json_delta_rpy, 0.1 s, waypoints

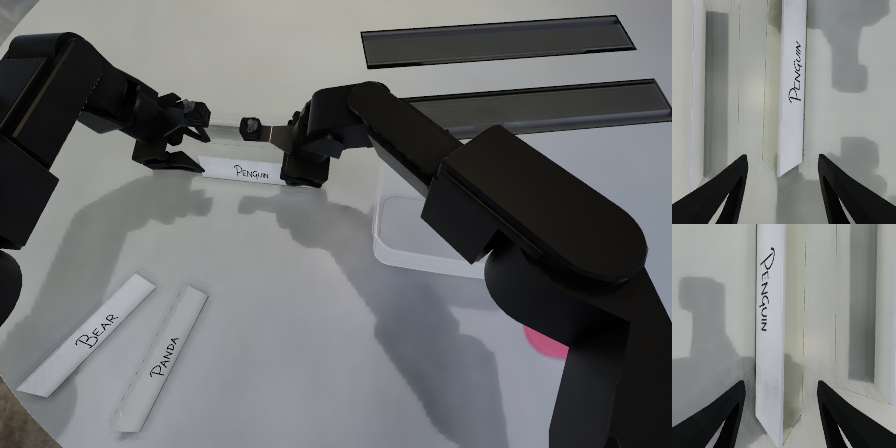R 599 61 35, 16 37 -92, 99 -10 13, 55. L 613 219 57, 7 -45 -89, -99 8 -12, 54. Camera 271 2 562, 39 -2 -92, -1 -100 2

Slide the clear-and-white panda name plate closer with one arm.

{"right": {"position": {"x": -3.7, "y": 1.2, "z": 33.9}, "rotation": {"roll": 0.9, "pitch": -0.5, "yaw": 0.1}, "grip": 0.70}, "left": {"position": {"x": -12.3, "y": 0.8, "z": 19.7}, "rotation": {"roll": -0.9, "pitch": -0.8, "yaw": -0.4}, "grip": 0.56}}
